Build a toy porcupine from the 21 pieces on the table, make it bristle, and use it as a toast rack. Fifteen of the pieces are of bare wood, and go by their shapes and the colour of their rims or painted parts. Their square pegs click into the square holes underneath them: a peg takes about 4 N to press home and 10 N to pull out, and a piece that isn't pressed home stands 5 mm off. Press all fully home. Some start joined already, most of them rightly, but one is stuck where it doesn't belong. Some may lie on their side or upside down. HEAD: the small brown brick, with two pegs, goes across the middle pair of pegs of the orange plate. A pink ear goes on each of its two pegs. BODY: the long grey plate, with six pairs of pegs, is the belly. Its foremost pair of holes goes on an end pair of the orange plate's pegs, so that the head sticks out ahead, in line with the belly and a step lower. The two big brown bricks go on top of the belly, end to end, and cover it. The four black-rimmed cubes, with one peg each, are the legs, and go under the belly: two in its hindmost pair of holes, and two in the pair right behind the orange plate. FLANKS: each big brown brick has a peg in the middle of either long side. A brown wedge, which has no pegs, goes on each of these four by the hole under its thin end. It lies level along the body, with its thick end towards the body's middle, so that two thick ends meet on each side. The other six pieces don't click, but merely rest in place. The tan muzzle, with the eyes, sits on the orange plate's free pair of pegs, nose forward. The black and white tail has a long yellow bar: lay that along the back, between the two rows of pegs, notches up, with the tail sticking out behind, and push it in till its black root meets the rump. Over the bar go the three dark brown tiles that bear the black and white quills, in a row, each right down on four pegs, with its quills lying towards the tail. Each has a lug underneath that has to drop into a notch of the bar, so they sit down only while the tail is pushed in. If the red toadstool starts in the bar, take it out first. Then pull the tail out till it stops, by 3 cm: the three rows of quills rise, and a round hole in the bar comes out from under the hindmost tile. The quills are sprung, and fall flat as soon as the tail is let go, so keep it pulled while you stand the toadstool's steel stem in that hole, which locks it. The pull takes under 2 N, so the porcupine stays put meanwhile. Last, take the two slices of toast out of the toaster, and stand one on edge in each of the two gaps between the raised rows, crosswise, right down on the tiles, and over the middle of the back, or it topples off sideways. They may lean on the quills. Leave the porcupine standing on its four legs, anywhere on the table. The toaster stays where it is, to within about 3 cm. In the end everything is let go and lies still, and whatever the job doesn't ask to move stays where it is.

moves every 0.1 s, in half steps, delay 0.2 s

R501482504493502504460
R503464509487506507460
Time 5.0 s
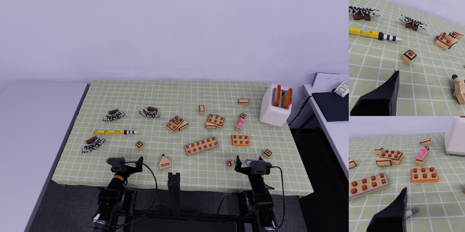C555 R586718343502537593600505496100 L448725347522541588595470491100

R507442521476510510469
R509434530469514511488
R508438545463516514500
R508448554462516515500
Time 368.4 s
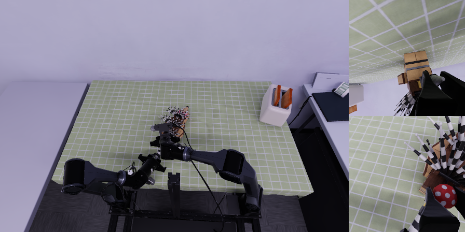C555 R482719372483576563598506519031 L470734354522565573410483541018

R500502497500500500513
R500502497500500500511
R501502499
hold
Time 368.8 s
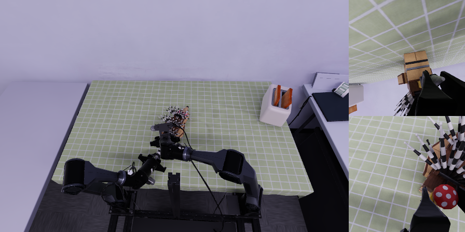C555 R482719372483576563598506519043 L470734354522565573410483541018

hold
L501498501
L503498506
L503498506
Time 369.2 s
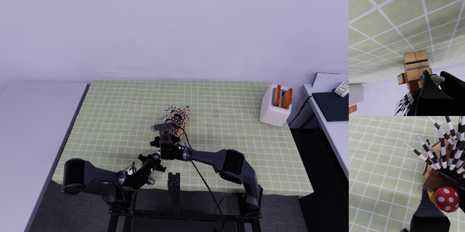C555 R482719372483576563598506519043 L470734354522565573410483541018

L504498504
L504498501
L504498501
L504498501
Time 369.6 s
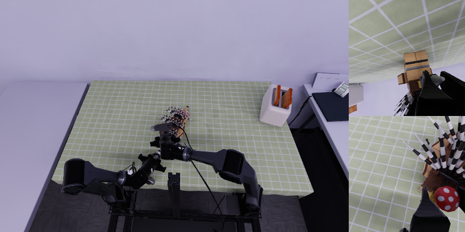C555 R482719372484576563598505519043 L470734354522565573410484541018

L504498501
L504498501
L504498501
hold
hold
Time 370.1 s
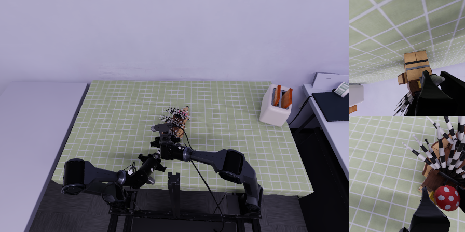C555 R483719372484576563598505519043 L471734354522565573410484541018

hold
hold
hold
hold
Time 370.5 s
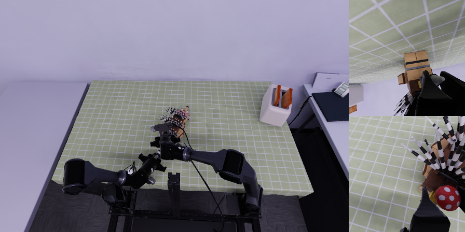C555 R483719372484576563598505519043 L471734354522565573410484541018

hold
R500490492 L499498501503502500515
R502482482 L499498501501502501515
R506462466 L497492491500500500511
R511446453 L492484483
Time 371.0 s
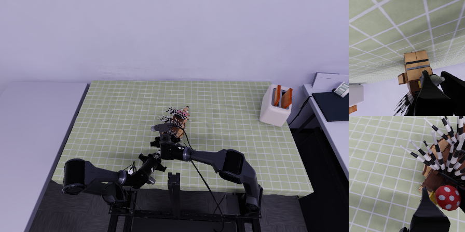C555 R483719372484576563598505519043 L471734354522565573410484541025

R513436448500498503500 L485466464
R515434446497496506500 L477450453
R526434461497496506491 L474450459500498486500
R536434474497496506491 L472458468498502475500
